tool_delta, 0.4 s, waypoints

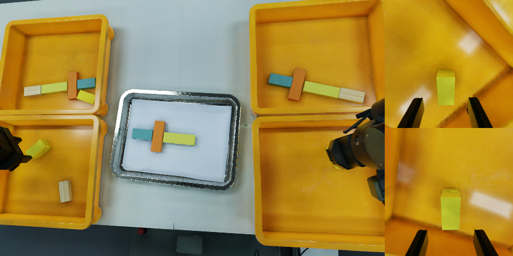R 259 639 50, 0 100 0, -95 0 -33, 53. L -591 652 64, 0 100 0, -62 0 78, 53. Camera 720, -15 97 17, 99 15 0

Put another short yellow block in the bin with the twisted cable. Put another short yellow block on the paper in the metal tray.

R498500530500500500501 L500499529500500500501
